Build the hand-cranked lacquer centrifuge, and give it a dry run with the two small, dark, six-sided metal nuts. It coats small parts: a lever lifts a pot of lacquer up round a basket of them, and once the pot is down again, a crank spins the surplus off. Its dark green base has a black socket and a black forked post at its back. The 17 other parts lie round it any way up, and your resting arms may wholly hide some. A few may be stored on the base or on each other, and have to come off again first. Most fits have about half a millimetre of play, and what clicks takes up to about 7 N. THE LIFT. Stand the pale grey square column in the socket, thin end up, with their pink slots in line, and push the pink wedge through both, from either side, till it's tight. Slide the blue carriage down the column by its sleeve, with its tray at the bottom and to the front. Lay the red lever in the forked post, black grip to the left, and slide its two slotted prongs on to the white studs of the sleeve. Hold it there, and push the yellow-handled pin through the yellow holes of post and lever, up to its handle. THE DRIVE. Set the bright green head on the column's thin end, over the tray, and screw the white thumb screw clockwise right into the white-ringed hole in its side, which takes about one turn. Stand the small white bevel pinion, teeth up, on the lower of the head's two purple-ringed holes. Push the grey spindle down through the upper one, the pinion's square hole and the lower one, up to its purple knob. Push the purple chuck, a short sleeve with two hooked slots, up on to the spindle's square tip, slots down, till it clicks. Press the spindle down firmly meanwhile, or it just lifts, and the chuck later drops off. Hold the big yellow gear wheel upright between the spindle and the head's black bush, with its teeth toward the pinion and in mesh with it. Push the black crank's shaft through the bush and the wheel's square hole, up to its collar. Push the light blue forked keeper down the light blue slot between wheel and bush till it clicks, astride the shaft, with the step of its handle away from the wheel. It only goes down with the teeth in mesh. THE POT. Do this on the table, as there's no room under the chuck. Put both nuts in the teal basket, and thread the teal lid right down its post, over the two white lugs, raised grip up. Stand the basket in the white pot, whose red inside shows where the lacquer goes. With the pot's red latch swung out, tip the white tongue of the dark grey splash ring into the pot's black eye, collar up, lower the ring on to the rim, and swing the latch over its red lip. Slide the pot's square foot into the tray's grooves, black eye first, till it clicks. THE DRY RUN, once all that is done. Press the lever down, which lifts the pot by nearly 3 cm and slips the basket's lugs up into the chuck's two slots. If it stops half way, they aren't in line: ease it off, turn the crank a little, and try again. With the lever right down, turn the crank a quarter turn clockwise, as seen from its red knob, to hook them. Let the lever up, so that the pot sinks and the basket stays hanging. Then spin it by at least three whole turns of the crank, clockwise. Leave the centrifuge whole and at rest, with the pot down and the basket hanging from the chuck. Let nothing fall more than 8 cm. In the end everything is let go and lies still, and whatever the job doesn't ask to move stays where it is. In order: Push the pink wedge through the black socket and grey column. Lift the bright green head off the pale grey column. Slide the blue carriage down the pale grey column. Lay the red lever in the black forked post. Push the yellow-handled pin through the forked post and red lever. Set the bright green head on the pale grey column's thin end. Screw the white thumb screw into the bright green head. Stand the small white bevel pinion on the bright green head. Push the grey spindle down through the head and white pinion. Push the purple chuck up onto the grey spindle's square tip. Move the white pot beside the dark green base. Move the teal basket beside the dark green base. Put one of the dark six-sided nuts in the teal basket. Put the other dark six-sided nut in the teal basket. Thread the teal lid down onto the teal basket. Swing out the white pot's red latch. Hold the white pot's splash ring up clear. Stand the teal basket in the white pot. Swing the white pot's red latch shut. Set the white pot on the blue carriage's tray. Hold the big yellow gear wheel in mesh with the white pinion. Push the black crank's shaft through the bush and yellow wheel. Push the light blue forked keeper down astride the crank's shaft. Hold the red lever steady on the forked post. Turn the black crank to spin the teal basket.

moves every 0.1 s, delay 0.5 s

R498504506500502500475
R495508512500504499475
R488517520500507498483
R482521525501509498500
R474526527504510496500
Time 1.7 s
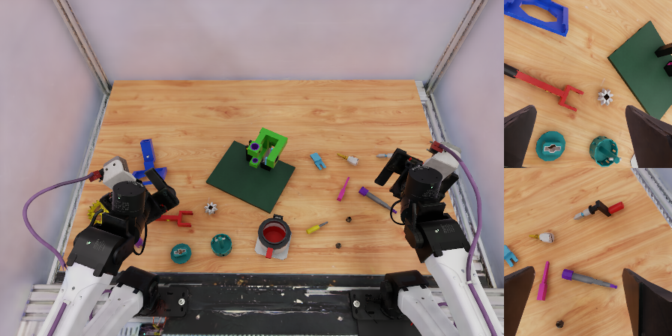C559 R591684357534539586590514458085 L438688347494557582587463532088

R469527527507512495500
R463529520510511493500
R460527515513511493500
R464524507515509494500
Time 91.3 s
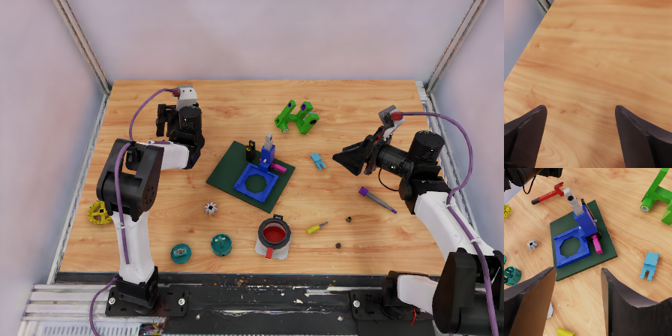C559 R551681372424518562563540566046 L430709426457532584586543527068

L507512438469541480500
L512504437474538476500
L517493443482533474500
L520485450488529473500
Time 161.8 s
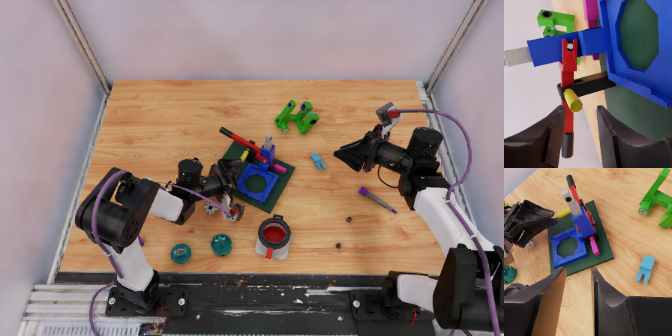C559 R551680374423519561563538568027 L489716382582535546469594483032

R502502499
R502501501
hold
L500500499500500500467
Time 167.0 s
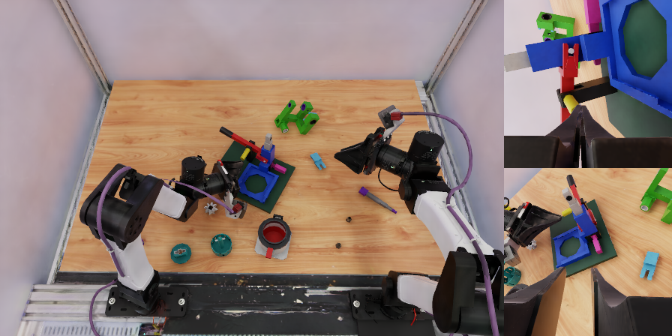C559 R551681373424518562563541566027 L491716384582535545470594482000

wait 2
R500499511501503500527 L495502490499500500500
R499499522502506499527 L489506479497500500500
R499500538504510499519 L483501480488496493500
R498497550506513499500 L481494488479492486500
R495493565510517500500 L480485500468487478500
R493488576512520501500 L479487501458485472500
R489490581514523503500 L479488499451484468500
R486492583515526505500 L480487498447484465500
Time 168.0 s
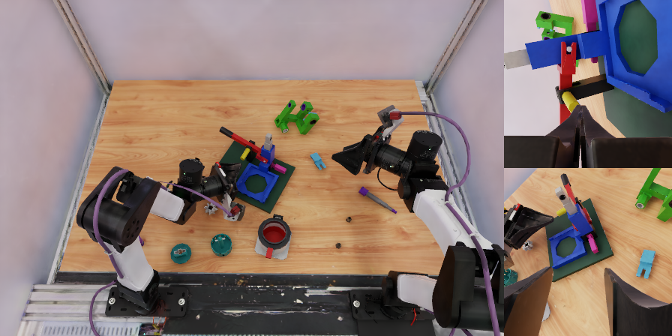C559 R552685376427521565567542562054 L487717380581536545470593480000

R482495579516527508500 L481484494445484463500
R480497576517528510500 L482482490445485461500
R478498567518527512500 L484480485444486460500
R478498558518526514500 L486479481444487459500
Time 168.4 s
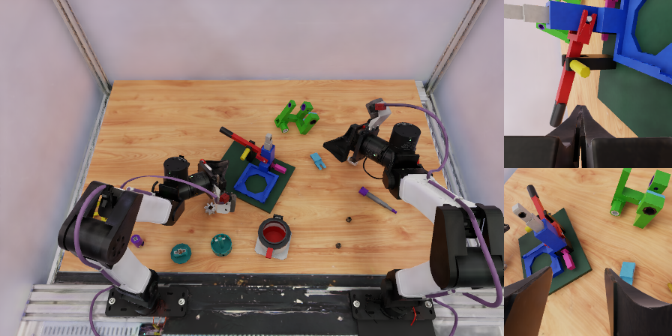C559 R548694396439523576577541550054 L478708383580529552501586450000

R478496546518523515500 L488476479446489460500
R478494538517520515500 L489473477449490461500
R481488534515515513500 L492474477454492464500
R482484533513510510500 L494476477458493467500
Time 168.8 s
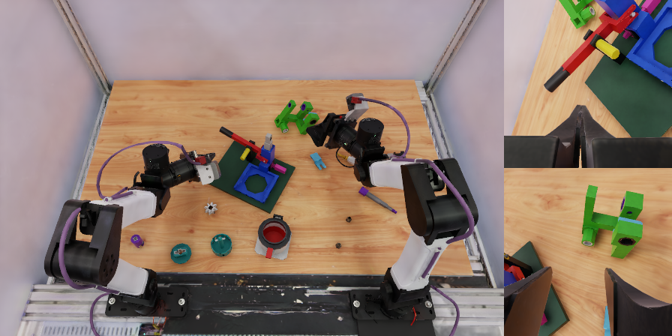C559 R541705413453519586584541536054 L470700384579524556535557426000

R487479528511506508500 L497481479463495472500
R491478524510504506500 L498483482468496475500
R493478515508503505500 L499487486475498481500
R494480510507502504500 L500490489480499485500
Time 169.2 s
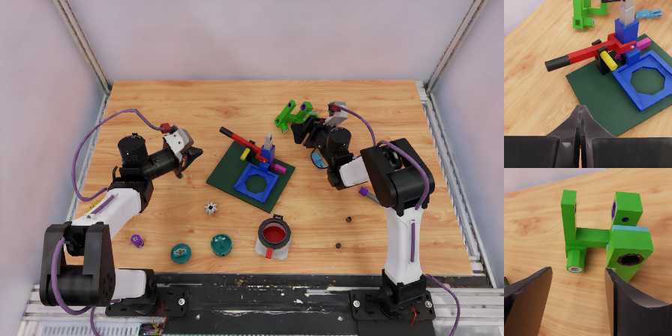C559 R533717423468512594586545524054 L463689381578520560560508420000

R495481507506502504500 L503494492486501490500
R495480506506501504500 L504497494490502493500
R495481506506501504500 L504499495493503495500
R494481506506501504500 L504499497495503496500
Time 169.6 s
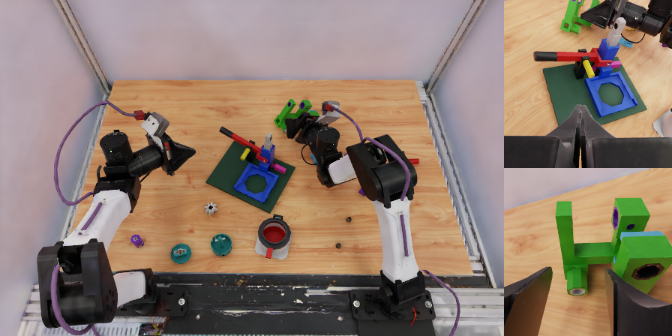C559 R531717429471507596586546523054 L460682377577518562564473428000

R495482506506501503500 L504499497496503497500
R495487503504501502500 L504499498497503498500
R498494501 L503500498497502498500
L502501499
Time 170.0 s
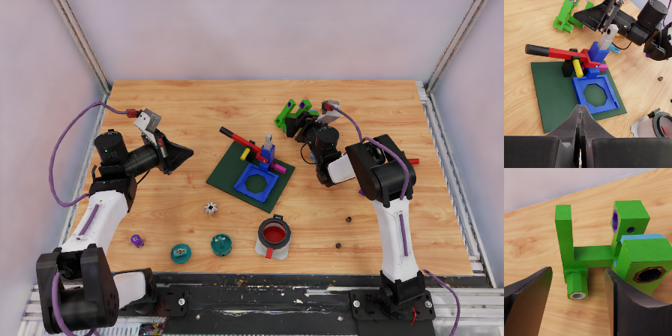C559 R531717429472506596586547522054 L460681375577518561563463432000

L501503500
L501503500
L500502501
hold
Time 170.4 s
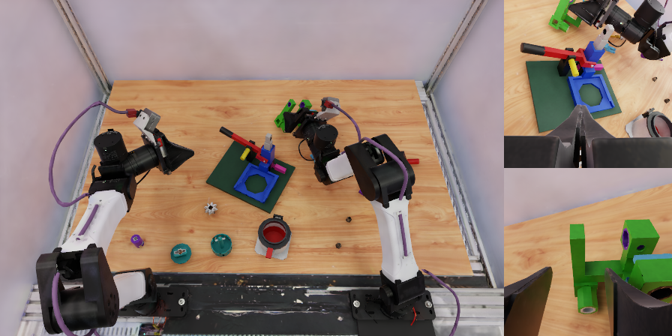C559 R529712431473500596585548524054 L460680375578517560561461431000

hold
hold
hold
hold
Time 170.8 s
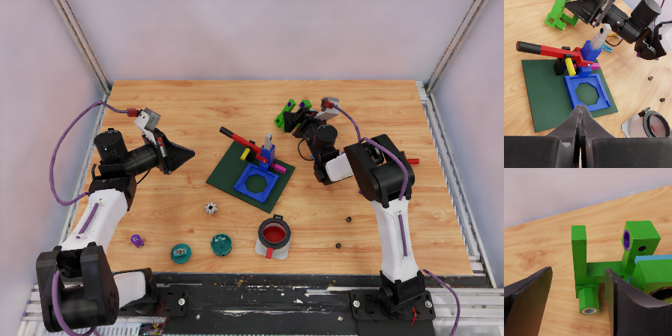C559 R529712431473500596585548524054 L461681374579518559560459432000

R499503505500497500470
R498505510500494500470
R495506514500491500479
R492508514499489500500
R494508509498490499500
R491508506498492499500
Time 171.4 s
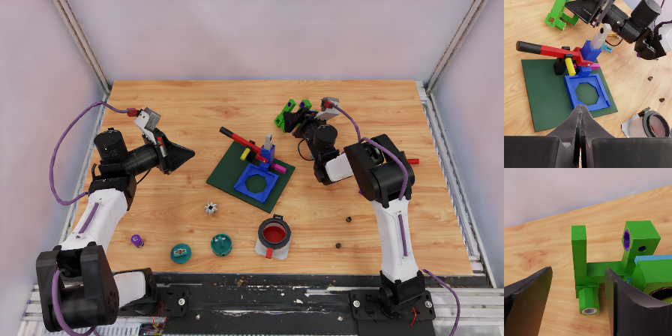C559 R529712431473500596584548524035 L461681375579518559560459432000

R490508503497494499500
R489508505498496499500
R492508503497497499500
R493509504498497500500
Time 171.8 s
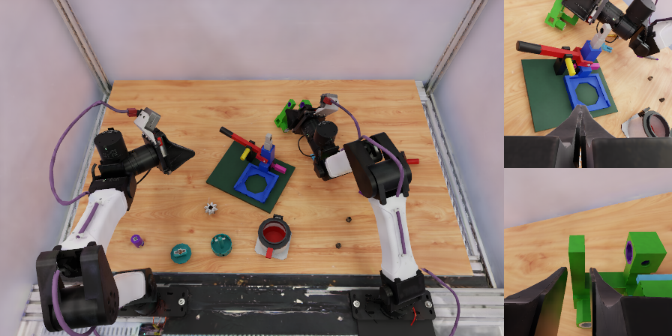C559 R528713436467498595583548529024 L461681375579518559560459432000

R494509504498498499500
R493509506498498500500
R494507504498498499500
R494505502498498500500
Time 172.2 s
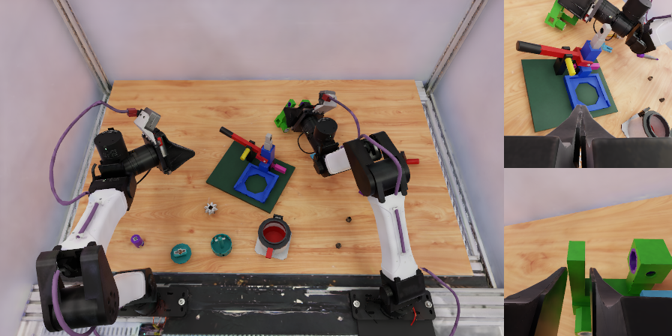C559 R526714438465499594582548531024 L461681375579518559560459432000

R495505500498498499500
R495505499498498500500
R496505499498498500500
R496505499498498499500
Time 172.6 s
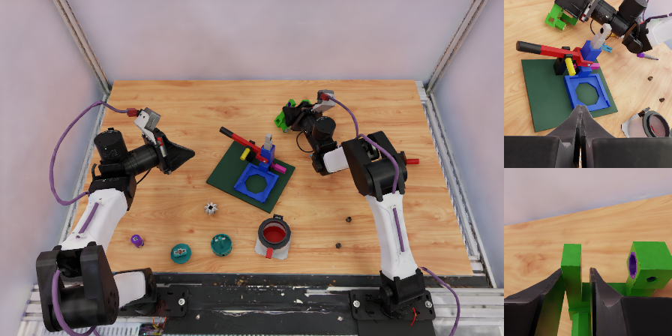C559 R526715439465499594582548531024 L461681375579518559560459432000

R496504499
R496503499
R496501499
R497501499
hold
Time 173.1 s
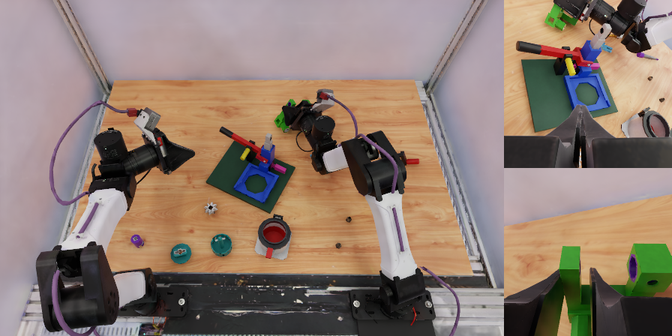C559 R526715440465500594582548531024 L461681375579518559560459432000

hold
hold
R501499500500500500475
R501499500500500500475
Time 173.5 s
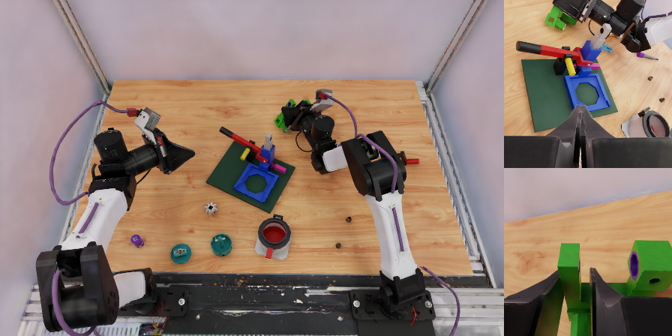C559 R525716440464501593582548531024 L461681375579518559560459432000

R501499500500500500485
R502499501500500500487
R502499500500500500486
R502500500500501500486
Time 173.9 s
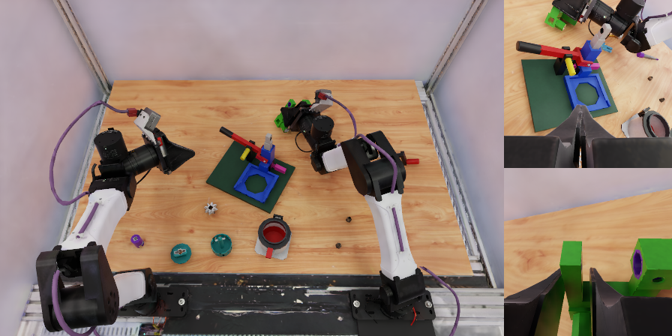C559 R524716439463501593582548532014 L461681375579518559560459432000

R502500500
R502499500
R501500500
R501500500
R501492500
R501484500499500500490
R505470497502499493490
R508455495504498487490
R516445489513496474490
R520434484522494464490
R519431478530492456490
R514433474534490452490
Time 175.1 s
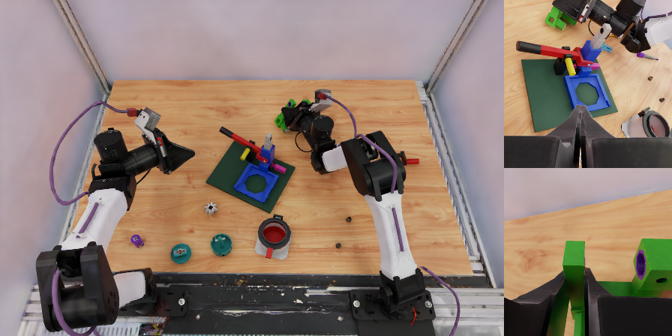C559 R524716439463503593582548531014 L461681375579518559560459432000

R499440467535487450490
R488445462536484450490
R475449457538482452490
R462452452539479453490
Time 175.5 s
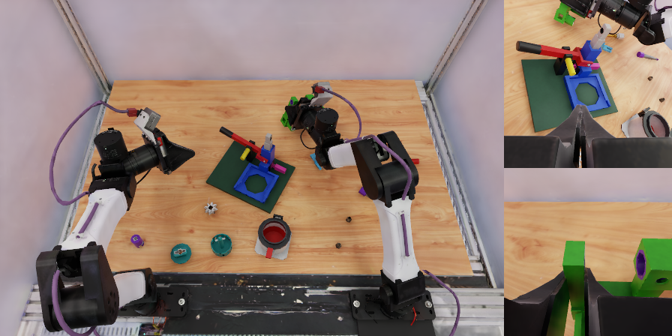C559 R529705434458506591590516540014 L461681375579518559560459432000

R455453447541478456490
R455454445542478458490
R459454443544479461490
R462454442545479464490
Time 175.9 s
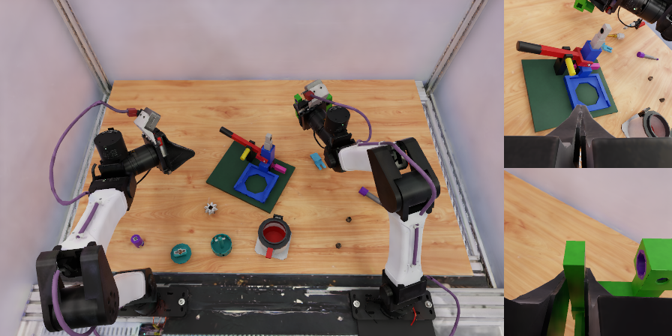C559 R529696426449505586581470550014 L461681375579518559560459432000

R465456442546480468490
R468458443545480472490
R473462447542482477490
R477465450540484481490
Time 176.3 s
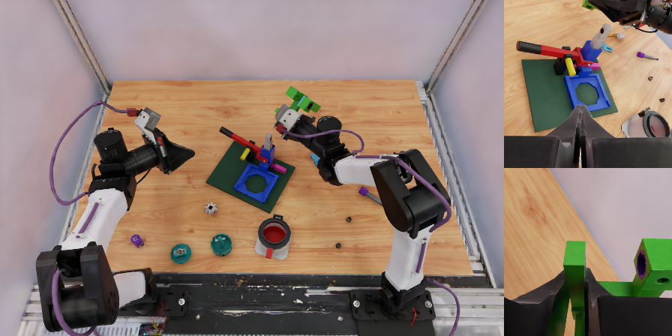C559 R514690410431506572547427550014 L461681375579518559560459432000

R484478462531488488490
R490490473524492494490
R495498485516495498490
R498500492512498501490
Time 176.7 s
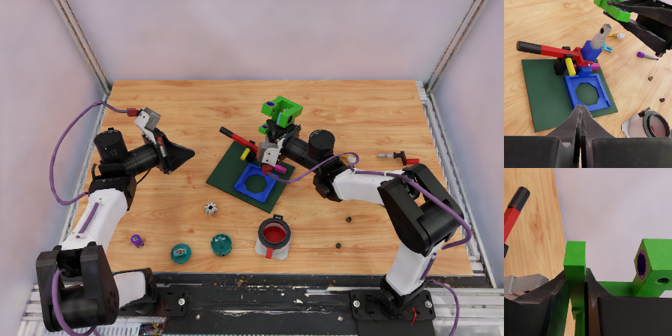C559 R503682392417505556510403524014 L461681375579518559560459432000

R497496495510498502490
R497491495508498503490
R498485495508498503490
R498483495508498504490
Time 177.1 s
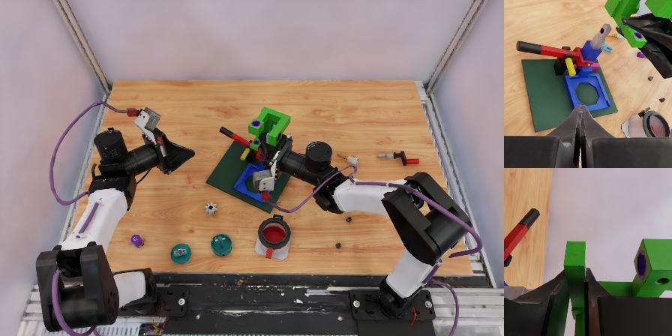C559 R500683385413506550499400509014 L461681375579518559560459432000

R498484495508498503490
R498485495507498503490
R498487495506498503490
R499490496504499502490
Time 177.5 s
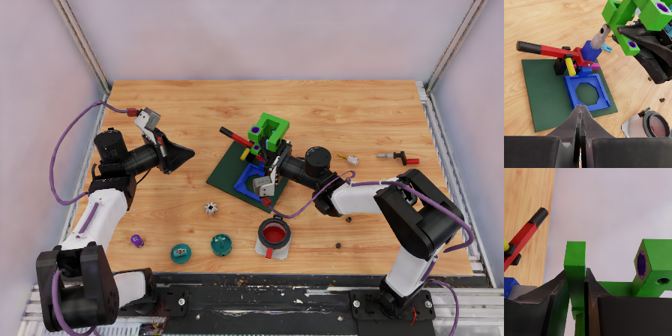C559 R500687385413506550497400507014 L461681375579518559560459432000

R499493497503499502490
R500495499
R501497500
hold
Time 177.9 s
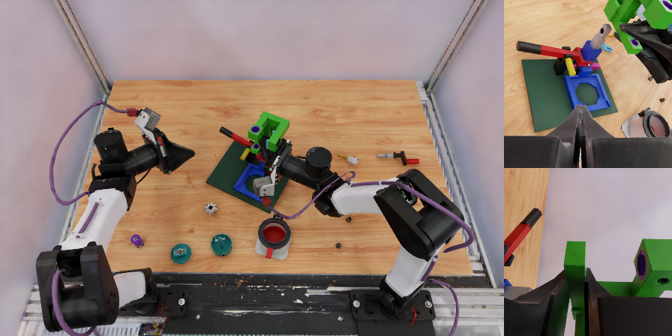C559 R499684384413502549499400503014 L461681375579518559560459432000

hold
hold
hold
R501505502
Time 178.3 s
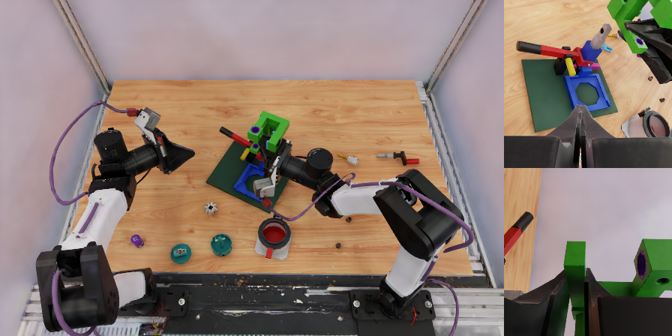C559 R499683383412500548500400500014 L461681375579518559560459432000

R502510502499502500490
R502509502
R501513502
R500514502
R499515502499501499490
R499515502
R499514502
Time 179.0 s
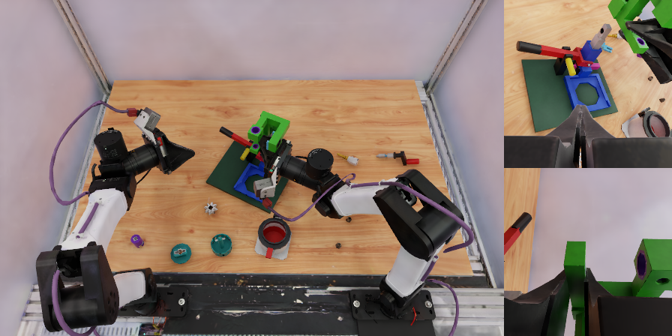C559 R499683383412499548501400500014 L461681375579518559560459432000

R499514501
R499512501
R499509501
R499506501
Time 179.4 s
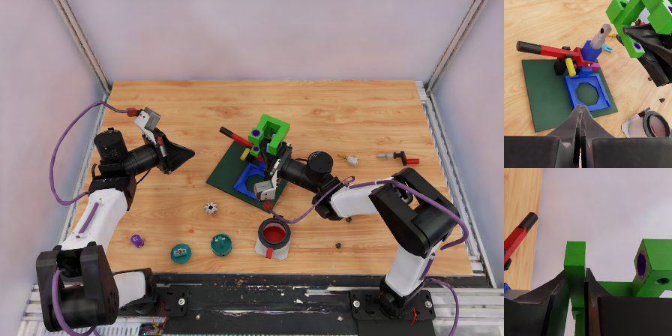C559 R499686383412500548500400500014 L461681375579518559560459432000

R499505501
R499506501
R499506502
R500505502
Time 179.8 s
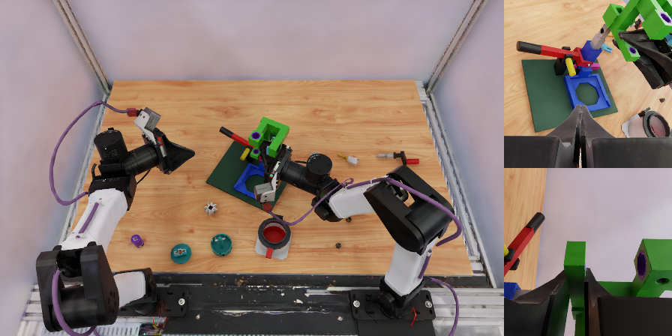C559 R499688383412500548500400500014 L461681375579518559560459432000

R501502502
R501500502
hold
hold
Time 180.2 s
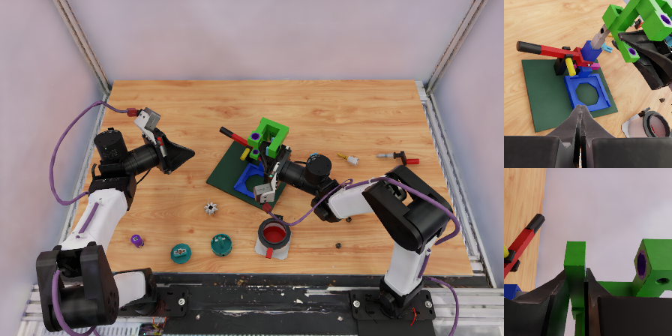C559 R498689383412500547500400500014 L461681375579518559560459432000

hold
R501501501
R502502502
R502504502
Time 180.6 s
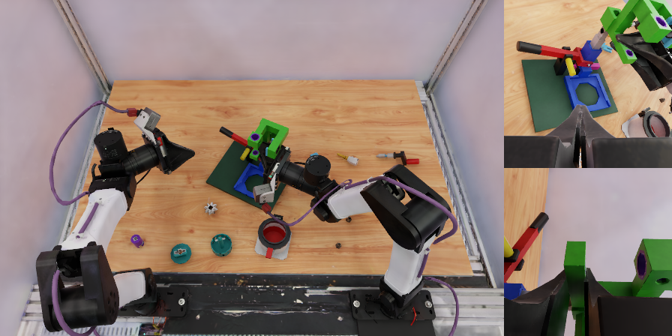C559 R499689383413501548500400501014 L461681375579518559560459432000

R502505502
R502504502
R502502501
R502502500
R502502500
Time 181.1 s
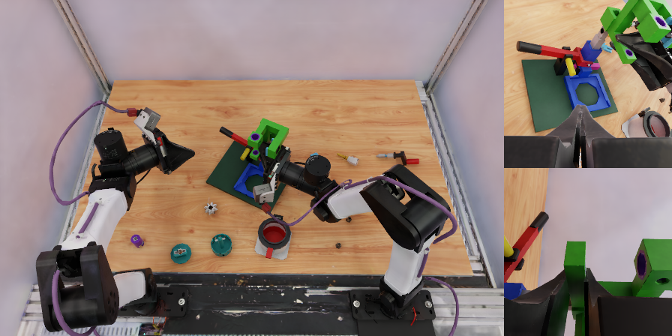C559 R499690383413501549500400501014 L461681375579518559560459432000

R502502500
R502502501
hold
hold
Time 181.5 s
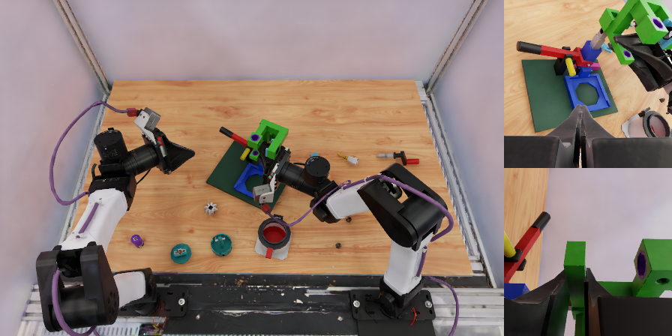C559 R499691383413500549500400501014 L461681375579518559560459432000

hold
hold
hold
hold
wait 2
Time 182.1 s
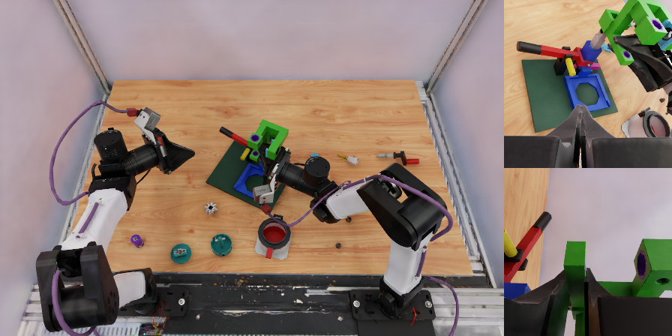C559 R499691383413500549500400501014 L461681375579518559560459432000

R500504500
R500509500498500499490
R501514500497500499490
R501516500496500498490
R501516499497500499490
R501518499497500499490
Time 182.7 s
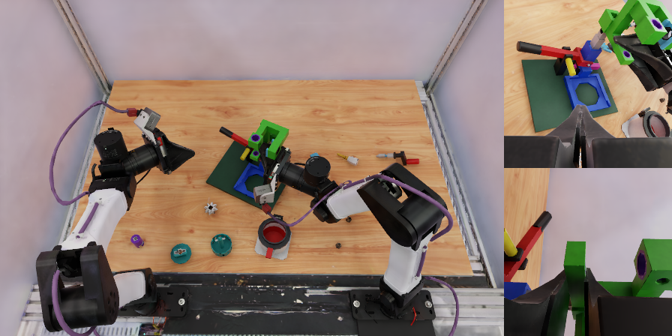C559 R499691383413500548500400501014 L461681375579518559560459432000

R501521499496500499490
R501524500496500499490
R502534498490500497490
R503542497486501494490
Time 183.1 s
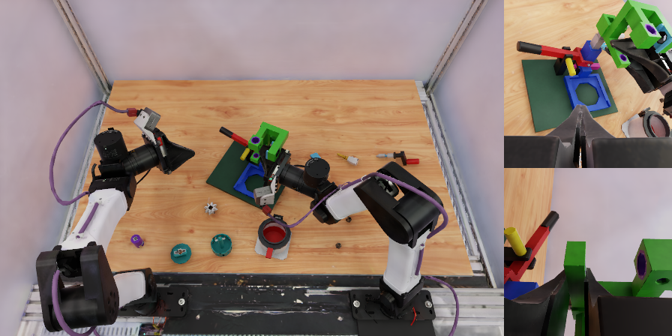C559 R499694383412502548499400502014 L461681375579518559560459432000

R504544497484501493490
R503529499488501495490
R501518501492501497490
R501508502496501499490
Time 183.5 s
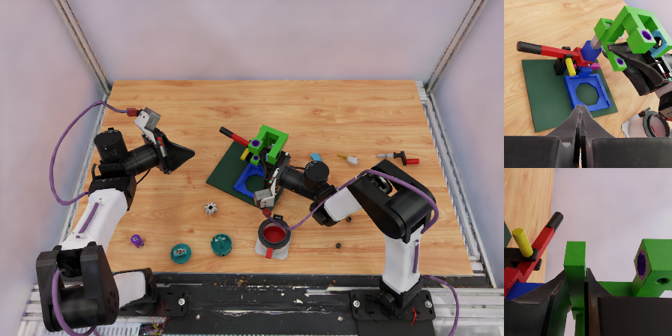C559 R499696383412499548500400499014 L461681375579518559560459432000

R501498503500501501490
R501499503
R501499503
R500500502
R500500502
R500500502
R500499502
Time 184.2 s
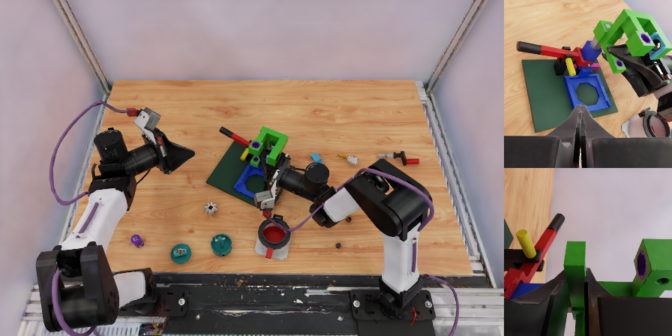C559 R499697383412499547500400499014 L461681375579518559560459432000

R500499502
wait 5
R500500502499501500516
R500500502499501500516
R500500501499501500515
hold
hold
hold
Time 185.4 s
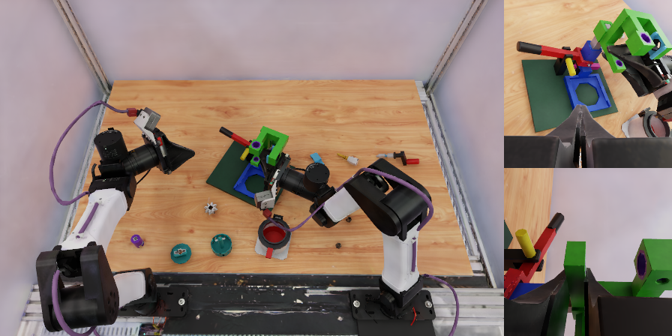C559 R499697383412499547501400499020 L461681375579518559560459432000

hold
hold
hold
hold
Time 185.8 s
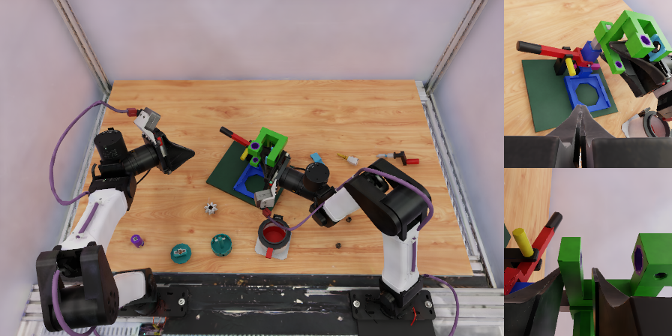C559 R499697383412498548501400499028 L461681375579518559560459432000

hold
hold
hold
hold
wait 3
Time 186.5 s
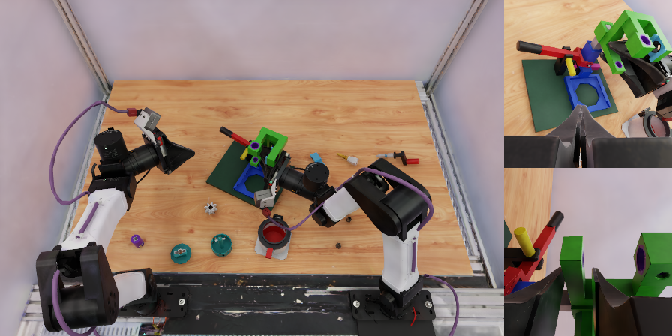C559 R499697384413499549501400500028 L461681375579518559560459432000

R507500491
R513503482
R523510475496498497500
R528515472492497495500
R537517489483499494500
R544524505475501492500
R549532519466502492500
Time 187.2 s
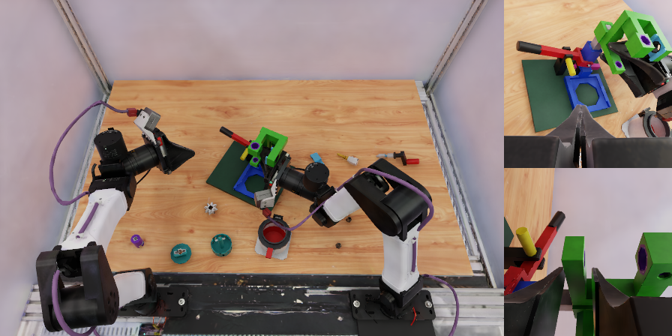C559 R500698382413500549500400501028 L461681375579518559560459432000

R550541522460502492500
R547545523454502496500
R546546521451502499500
R548545516448503504500
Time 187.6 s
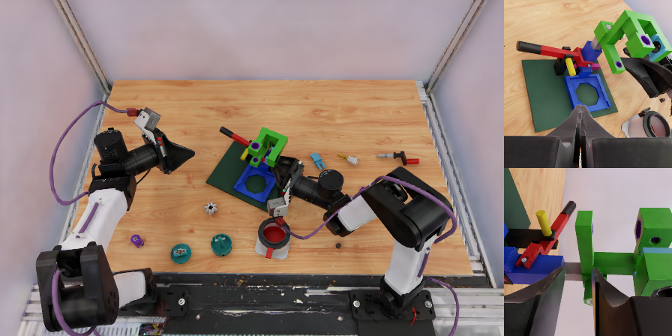C559 R512698379414507551497401510028 L461681375579518559560459432000

R550544511447504508500
R553544502444505513500
R553543494443507517500
R551532486445508521500
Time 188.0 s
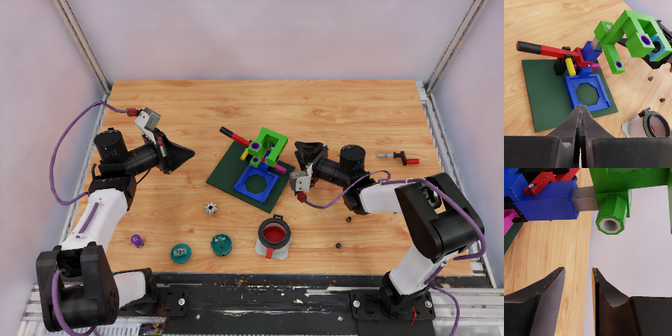C559 R530704392421528554496409542028 L461681375579518559560459432000

R547522481449509524500
R540514477455508526500
R534510475459508527500
R522517476468506524500
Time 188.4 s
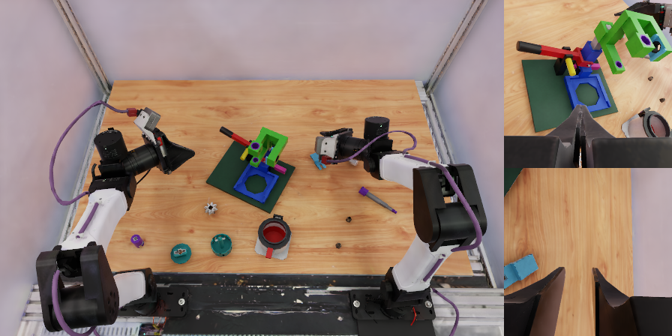C559 R554710403425545549513438577028 L461681375579518559560459432000

R514523479475504520500
R501528482482501516500
R494527486488499513500
R490517491493497510500
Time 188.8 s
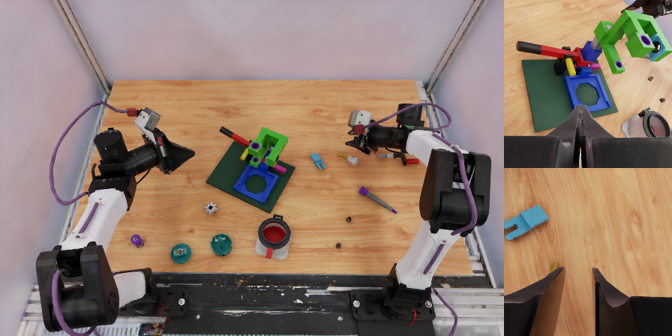C559 R570711403425548545532468589028 L461681375579518559560459432000

R490510492496497509500
R491508493496497509500
R491508493496497508500
R491508493496497508500
